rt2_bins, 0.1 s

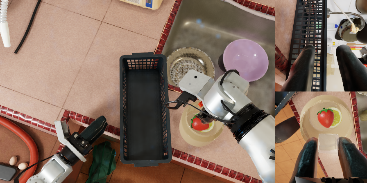R 282 -160 163, 1 2 -100, 78 -63 0, 23. L 275 99 74, 74 -67 -2, 1 -1 100, 28. Camera 76 5 922, 32 1 -95, 2 -100 0

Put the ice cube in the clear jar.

0 128 128 128 128 128 128 213 128 128 128 128 128 128 158
